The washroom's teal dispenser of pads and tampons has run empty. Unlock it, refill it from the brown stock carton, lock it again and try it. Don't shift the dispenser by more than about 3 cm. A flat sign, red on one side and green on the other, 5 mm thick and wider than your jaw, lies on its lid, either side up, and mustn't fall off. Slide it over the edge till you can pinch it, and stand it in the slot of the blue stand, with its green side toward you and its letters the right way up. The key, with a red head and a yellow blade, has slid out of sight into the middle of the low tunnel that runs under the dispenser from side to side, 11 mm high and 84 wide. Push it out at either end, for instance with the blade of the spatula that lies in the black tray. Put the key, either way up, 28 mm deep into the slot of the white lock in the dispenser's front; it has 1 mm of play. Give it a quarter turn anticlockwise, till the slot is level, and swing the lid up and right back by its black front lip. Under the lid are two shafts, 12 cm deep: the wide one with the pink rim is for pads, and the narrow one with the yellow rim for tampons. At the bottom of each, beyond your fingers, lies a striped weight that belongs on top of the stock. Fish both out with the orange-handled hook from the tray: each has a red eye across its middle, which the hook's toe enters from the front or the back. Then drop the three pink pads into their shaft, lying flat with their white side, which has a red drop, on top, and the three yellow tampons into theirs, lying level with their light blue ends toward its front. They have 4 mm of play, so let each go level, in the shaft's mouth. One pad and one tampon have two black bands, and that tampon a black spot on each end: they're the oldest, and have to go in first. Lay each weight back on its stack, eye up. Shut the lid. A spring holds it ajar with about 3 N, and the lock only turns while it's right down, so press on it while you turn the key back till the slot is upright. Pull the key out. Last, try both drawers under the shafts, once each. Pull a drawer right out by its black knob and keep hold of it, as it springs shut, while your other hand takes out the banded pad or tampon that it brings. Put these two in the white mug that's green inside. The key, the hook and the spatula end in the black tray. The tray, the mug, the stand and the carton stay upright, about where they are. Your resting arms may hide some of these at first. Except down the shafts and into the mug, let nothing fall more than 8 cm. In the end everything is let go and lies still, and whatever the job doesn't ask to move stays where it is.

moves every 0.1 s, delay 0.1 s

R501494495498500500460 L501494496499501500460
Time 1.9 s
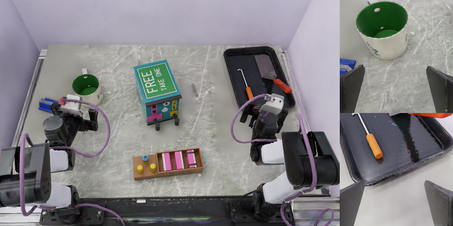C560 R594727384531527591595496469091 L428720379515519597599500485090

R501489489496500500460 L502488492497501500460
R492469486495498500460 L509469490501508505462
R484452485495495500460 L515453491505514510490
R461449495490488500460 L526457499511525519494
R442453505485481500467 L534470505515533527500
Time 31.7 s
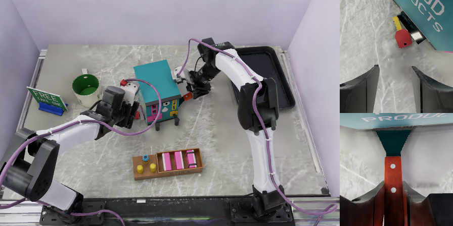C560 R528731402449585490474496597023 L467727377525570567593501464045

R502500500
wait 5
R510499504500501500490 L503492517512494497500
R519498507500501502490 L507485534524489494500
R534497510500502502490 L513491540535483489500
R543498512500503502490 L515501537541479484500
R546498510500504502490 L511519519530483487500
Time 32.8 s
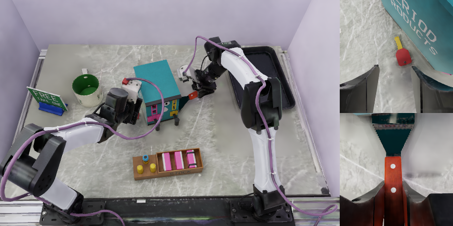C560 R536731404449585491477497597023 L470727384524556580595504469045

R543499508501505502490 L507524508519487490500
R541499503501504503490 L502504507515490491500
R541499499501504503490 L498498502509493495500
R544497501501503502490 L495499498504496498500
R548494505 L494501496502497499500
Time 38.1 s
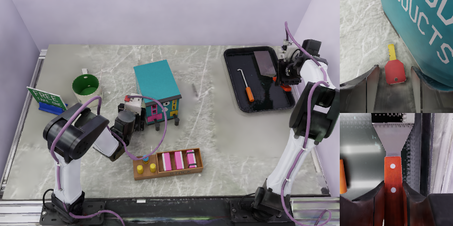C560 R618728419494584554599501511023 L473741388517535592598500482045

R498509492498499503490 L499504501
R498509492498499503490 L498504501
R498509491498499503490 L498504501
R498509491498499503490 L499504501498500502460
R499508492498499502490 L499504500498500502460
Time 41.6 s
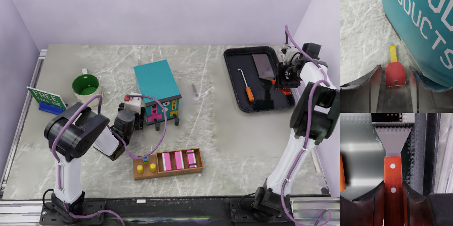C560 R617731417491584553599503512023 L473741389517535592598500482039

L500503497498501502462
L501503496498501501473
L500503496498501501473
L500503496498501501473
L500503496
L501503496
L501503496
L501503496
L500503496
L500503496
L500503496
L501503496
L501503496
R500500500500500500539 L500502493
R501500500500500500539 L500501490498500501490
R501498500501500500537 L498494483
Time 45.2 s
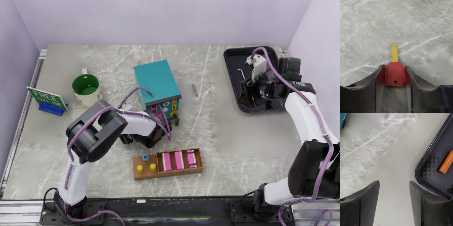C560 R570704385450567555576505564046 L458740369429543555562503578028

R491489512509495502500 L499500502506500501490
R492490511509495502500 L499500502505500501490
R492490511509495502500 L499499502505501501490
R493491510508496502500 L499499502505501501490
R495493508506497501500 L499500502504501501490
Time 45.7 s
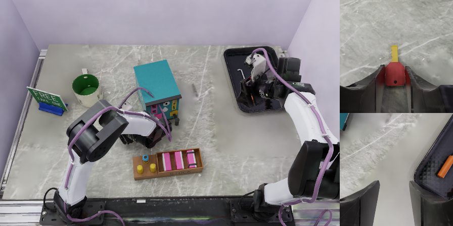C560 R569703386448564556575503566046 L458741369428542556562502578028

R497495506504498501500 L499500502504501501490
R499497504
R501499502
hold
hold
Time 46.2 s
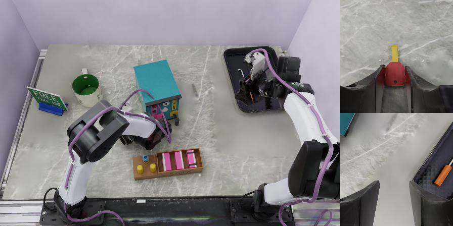C560 R567701388445560558573500569046 L457741369428540558563500578028

R502501500
hold
R502501500
hold
L501499500500500500519
L501499500500500500519
L500497499499500500518
L500494499
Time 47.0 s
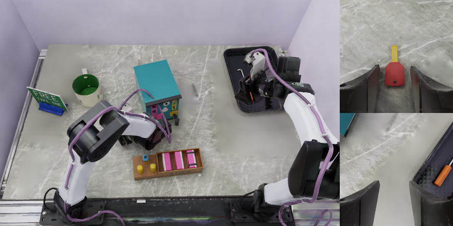C560 R567701388445560558573500569046 L457741369429539558563500578045

L505488505499504498500
L511482512500509496500
L519479518499525493500
L526476522498540489500
L524479516493555491500
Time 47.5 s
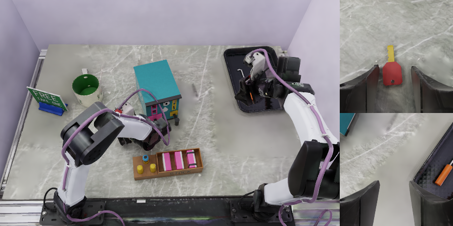C560 R567701388445561557573501569046 L458740369436542564571500571046

L525482517490566494500
L522488511488576497500
L521490506487584499500
L524485505491589498500
L527482505495591496500
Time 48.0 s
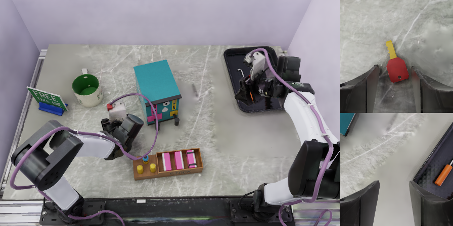C560 R567701388445561557573501569046 L456741368479561576597503525046

L525479505500590497517
L523479502503587498517
L516480499506585500513
L512478498508583502500
L510478499509580502500
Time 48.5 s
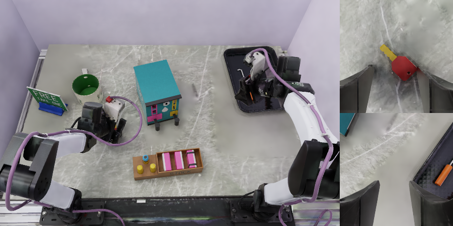C560 R567701388445561557573501569046 L453740369538570560585499447062

L507486493507577504500
L503492486503575504500
L499493483500573504500
L499492482498566502500
L500490482496559499500
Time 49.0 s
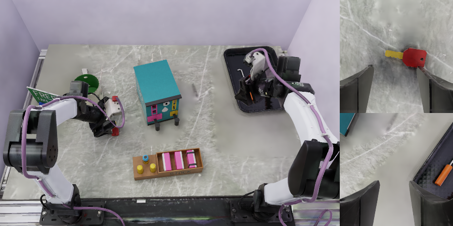C560 R567701388445561557573501569046 L450739373561577520525506403062

L506488480495543496500
L509487478495527493500
L509486479497514493500
L508486488498508493500
L508487495500505494500
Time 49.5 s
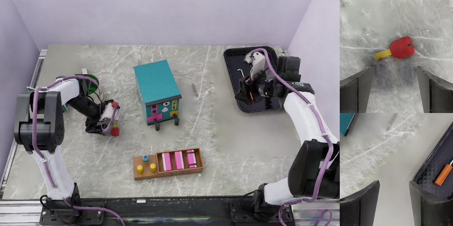C560 R567701388445561557573501569046 L450739370562578490483500401062

L508487498500503494500
L507488500501502494500
L507489500501501494500
L507492500500500495500
L506494500500500496500
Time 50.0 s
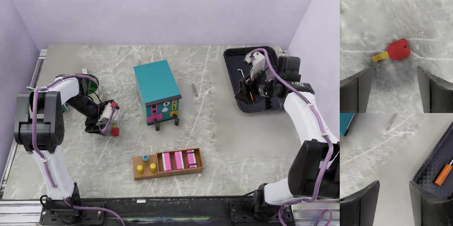C560 R567701388445561557573501569046 L450737369563576487479500402062

L503495501
L501497502
hold
hold
hold
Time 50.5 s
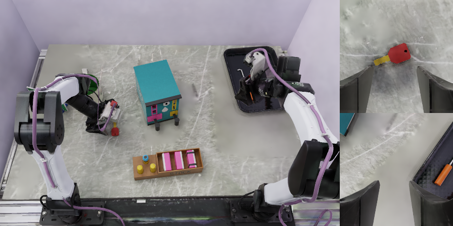C560 R567701388445561557573501569046 L452736369566574487479501402062

hold
L503501501501500500512
L507503500502500500512
L513507497502501500509
L517511493
L516514491
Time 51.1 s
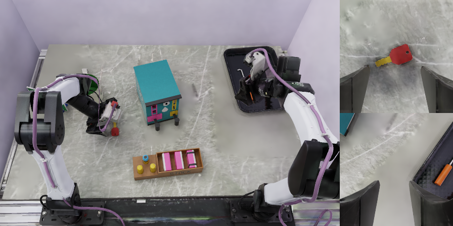C560 R567701388445561557573501569046 L453737369566574487478502402074

L511515494501500500500
L504512499
L502512500
L502510498499499500500
L502508497
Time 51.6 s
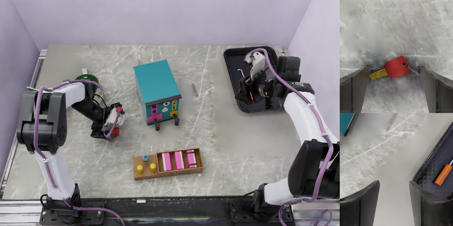C560 R567701388445561557573501569046 L456740367565574487477503403074

L500507497
L498507498498498501500
L496507498
L495507498
L494507498498499501494
L491507499498499501493
L490507499498499501490
L489507499498499501495
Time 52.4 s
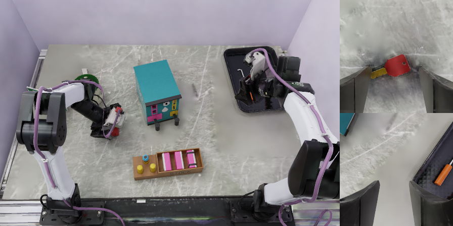C560 R567701388445561557573501569046 L455741368566574487477503403068

L490507499498500501491
L490507498498500501494
L490507498498500501488
L491507498497500501492
L491507498497501501487
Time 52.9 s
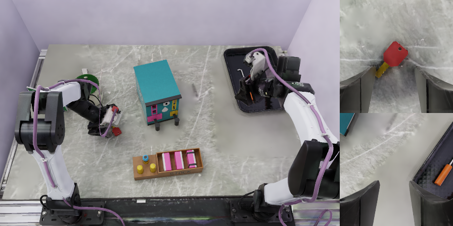C560 R567701388445561557573501569046 L452741368566574488478504402054

L491507498497501502492
L491508497497501502485
L490507497497500502490
L490508497497500502484
L490508497498500502490
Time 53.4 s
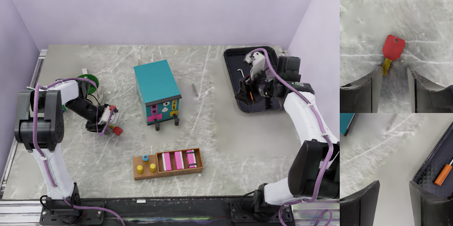C560 R567701388445561557573501569046 L451740369566574488478504403034

L492508497498500502493
L493508496497501502500
L494508496497500502500
L495508496497500502500
L495508496497500502500
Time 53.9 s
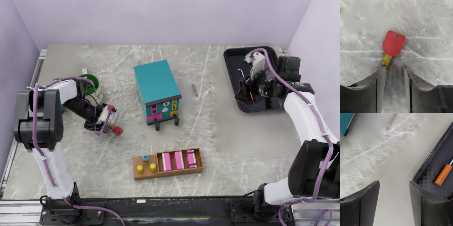C560 R567701388445561557573501569046 L449740369566574488478504403026

L495508496497500502500
L495507496497500502500
L496506496498500502500
L496506497
L496506497
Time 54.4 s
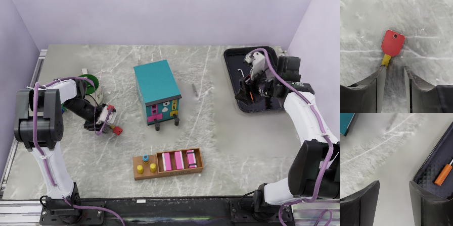C560 R567701388445561557573501569046 L449741369567573488478503402026

L497506497
L497506497498500503500
L497506497498500503500
L496506497498500503500
L499500497498501503500
L501494497498501503500
L502491499498501503500
L504489500
L507490503500500500529
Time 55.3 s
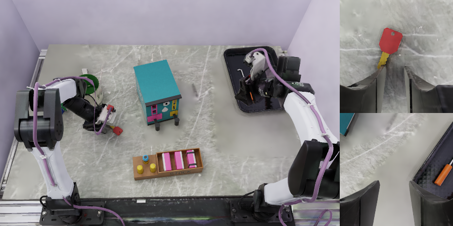C560 R567701388445561557573501569046 L448741369565575486478501403026

L510493503501500499529
L511495502500500499522
L511495502
L509495502
L508495503
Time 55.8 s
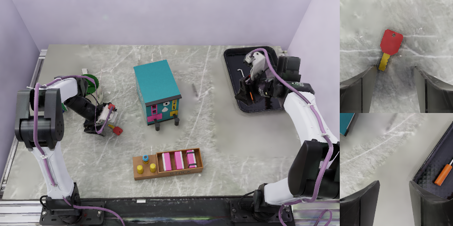C560 R567701388445561557573501569046 L449740369565575485477501403054

L507495503
L507495503
L507495503
L505495504
L503495505
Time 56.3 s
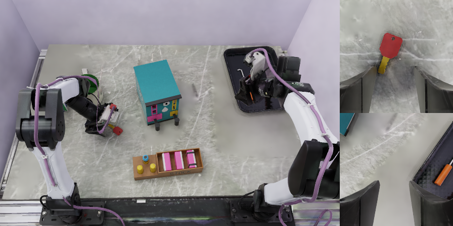C560 R567701388445561557573501569046 L450740368564575484477499403054

L502495505
L502496504
L502496503
L501496502
L501497501
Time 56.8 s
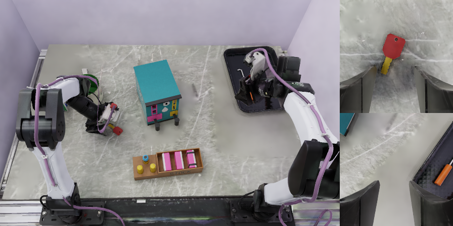C560 R567701388445561557573501569046 L451740369565575485477500403054

L500497501
L500497501
L500498500
hold
hold
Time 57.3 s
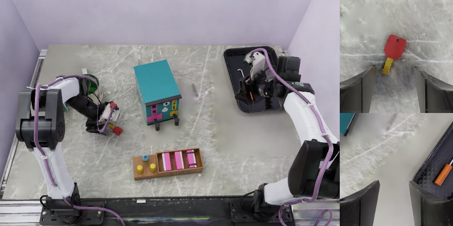C560 R567701388445561557573501569046 L451739370565574486478501403054

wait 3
L499504500
L499507501501501500500
L499511501
L500514500
L500515497498501501500
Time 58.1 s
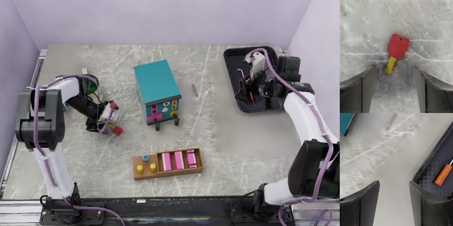C560 R567701388445561557573501569046 L451739371565575488478504403054

L500515493497501501500
L499514492496501501500
L499514491495501501500
L499513492495501501500
L499513492495501501500
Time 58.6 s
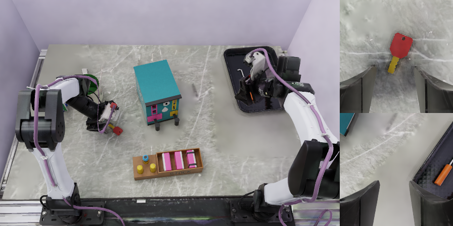C560 R567701388445561557573501569046 L451739372565575489478505403054

L499513492495501501460
L499512492496501501460
L499508494497501501460
L499504496499501501484
L499504498500501501489
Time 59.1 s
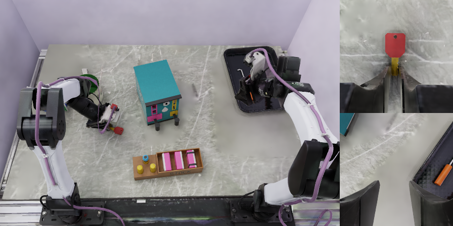C560 R567701388445561557573501569046 L451742370565574486478502403010

L499504498500501501492
L499504498500501501492
L499504498500501501492
L499504498
L499504498
L499504498
L499504498
L499504498
L499504498
L499504498
L499504498
L499504498
L499504498
R492498491501498502506 L495502498
R485496482502495505506 L491501499
R471496461504491510505 L488492496499500501492
R458495440506486515500 L486484494
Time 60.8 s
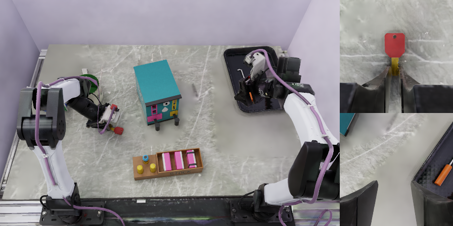C560 R567701386444560558572501569051 L451742370565574486476502403009

R445497429507481519500 L493474490498498501492
R439496430508479521500 L503464487499496501492
R434502439509476522500 L527461483501494501492
R432509446509474523500 L547463477501490500492
R428516458509471524500 L569470470498489499492
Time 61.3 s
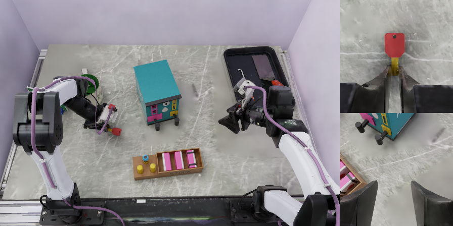C560 R548702362423542548555505583051 L452736365565575486478500402009

R427519467511469524500 L579476472496487496492
R431528476506470521500 L584478479494485493492
R438536480502472518500 L587477483492485490492
R456532485498480513500 L588476489490486488492
R472525488497487508500 L588474492488488486492
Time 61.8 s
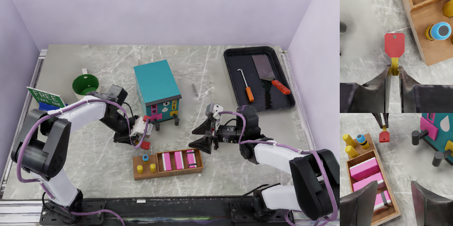C560 R522720349404525516520517596051 L481732350565574482482492402009

R487505493501493506500 L571477498490490488492
R493496494503495505500 L556480502491492490492
R497495493501496503500 L536483503493494492492
R498498492499497502500 L523483504495496493492
R499501491498497501500 L516483504498498493492
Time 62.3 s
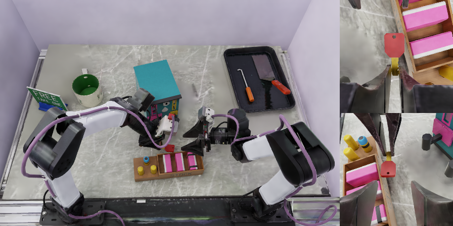C560 R517723349402519510513517598051 L500730347570569481489484402009

R499502492498498501500 L514483504499499493492
R500503492498498500500 L514483504500500493492
R501504493 L514483504500500493492
R501505494 L512484505501500494492
R501504496 L508489506502500496492
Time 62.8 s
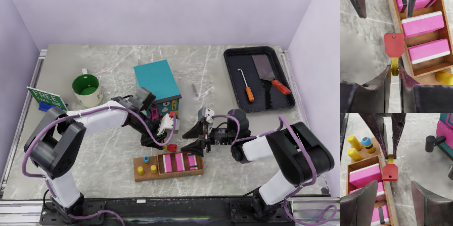C560 R517723348402518508511517598051 L503728347572566480490481402009

R501503498 L503494505
R501502499 L501497503
L499499502
L499499502
L499499502
L499499501
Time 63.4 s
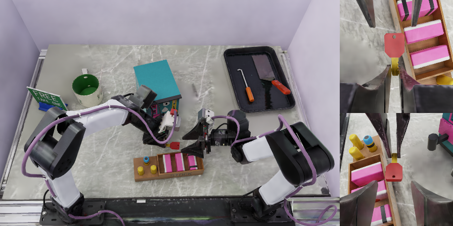C560 R517723347402518507510518598051 L504726348574564480489482402009

L499499502
L499499501
hold
hold
hold
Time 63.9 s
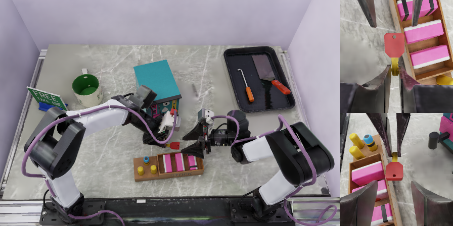C560 R517724347402519507511519598051 L505726348574564480489482402009

hold
hold
hold
hold
hold
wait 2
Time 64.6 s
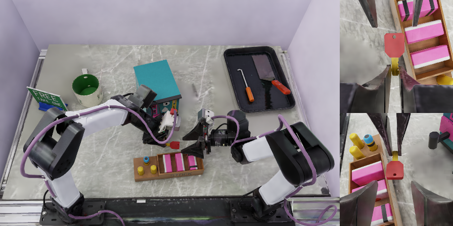C560 R517724347402519507511519598051 L504726348574564481489483402009

R496501504501502499490
R493504507501504498490
R485506507502503497493
R478507507502503497500
R477506507502502498500
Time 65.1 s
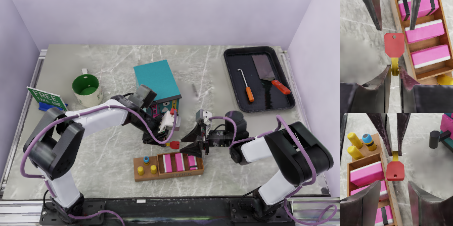C560 R515726346403521507512519597042 L504726348574564481490483402009

R477500510503502500500
R483495512504501502500
R487493511503501502500
R491493511503501502500
R492492510503501502500
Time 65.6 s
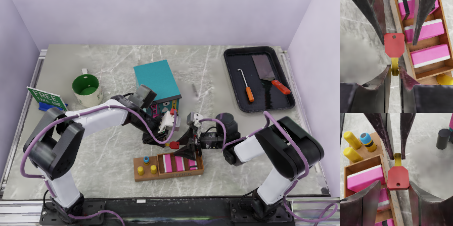C560 R511729345403524506512520597042 L504726348574565481490483402009

R492493509503501502500
R493493509503501502500
R493493509503501502500
R494494508503501502500
R496496506
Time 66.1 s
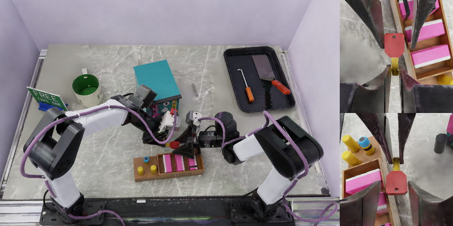C560 R509727347403523507512519597042 L504726348574565481490483402009

R498498503
hold
hold
hold
hold
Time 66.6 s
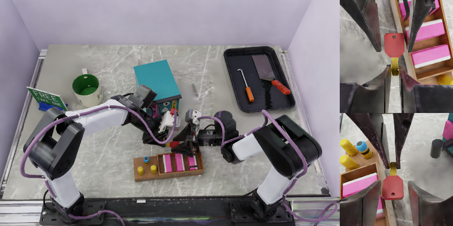C560 R509727348403522508512518598042 L504726348574565481490483402009

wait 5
R501500499500500500460
R501500499500500500460
R501501499500500500470
R501501500500500500473
R501501500500500500473
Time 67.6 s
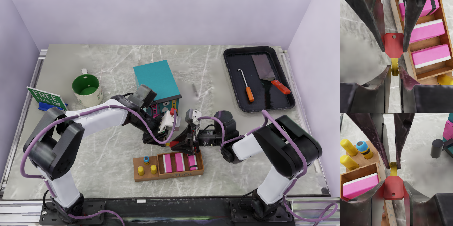C560 R509727348403522508512518598027 L504726348574565481490483402009

R501500500500500500473
R501500500 L500500500499500500522
L500500500499500500522
L498499500499500500520
L496499501
L488492503
L480486504500501501500
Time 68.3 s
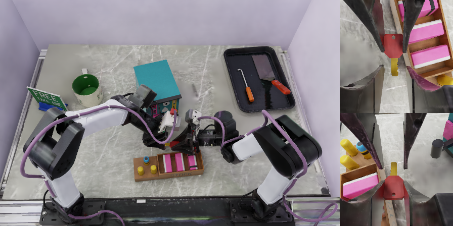C560 R509727348403522508512518598027 L504726348574564481489483402030

R501500504495508499490 L467478511509501501520
R501499509490516499490 L460470518519501500520
R503494512481529501490 L457466520535502499514
R503488512475538504490 L453470519545502500500
R503480512472543510490 L452478516551501503500
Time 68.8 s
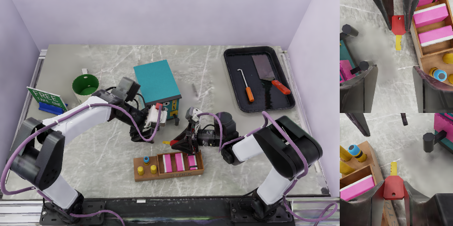C560 R509727349405526519526528592027 L493716352577564493488502401050

R503474517471547516490 L455478521556499504500
R504475522470548522490 L459476527558496504500
R506475525471548527490 L462473529559493505500
R507473529473546533490 L465468532560489505500
R508471531475546537490 L468463532560486505500
